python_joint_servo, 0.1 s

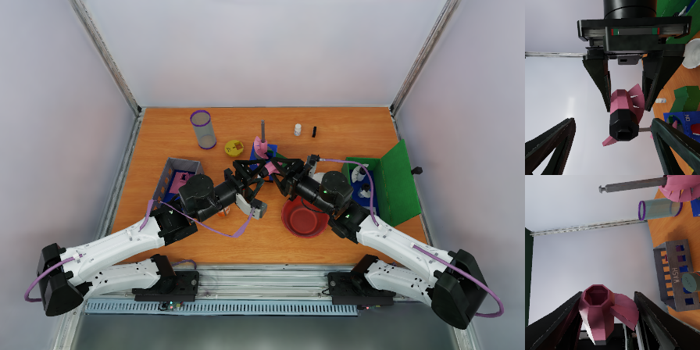R joints 44 59 34 22 -7 97, 254 -33 303, 62 78 -4, -12 5 -99, 46. L joints -57 57 43 7 -5 88, 218 6 329, 62 -78 -11, -9 7 -99, 76. Camera -160 -12 966, 51 2 -86, 1 -100 -1
right.servo_j([0.766, 1.023, 0.599, 0.388, -0.131, 1.689])
right.gripper.move(0.046)
left.servo_j([-0.987, 0.989, 0.756, 0.127, -0.084, 1.539])
left.gripper.move(0.076)

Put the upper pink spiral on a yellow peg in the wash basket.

right.servo_j([0.778, 1.024, 0.637, 0.358, -0.106, 1.684])
right.gripper.move(0.040)
